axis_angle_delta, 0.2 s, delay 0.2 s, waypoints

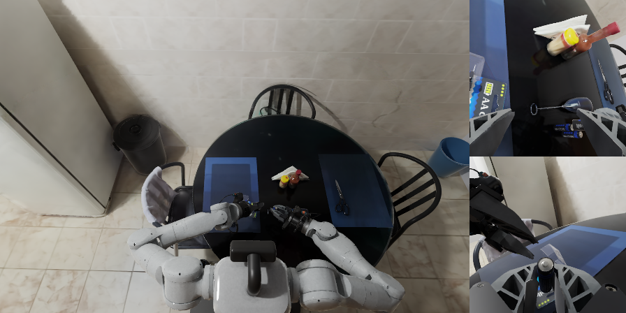R 378 -133 123, 53 83 -14, 80 -55 -23, 13. L 396 -52 121, 47 -63 -62, -13 -74 65, 63. Camera -139 45 1331, 56 1 -83, 2 -100 0

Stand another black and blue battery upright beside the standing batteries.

right position: -2.7 -5.5 -2.1; rotation: -0.98 0.20 -0.01 14.7; gripper: 0.9
left position: 0.7 3.0 -3.5; rotation: 0.98 -0.18 -0.02 17.2; gripper: 6.3
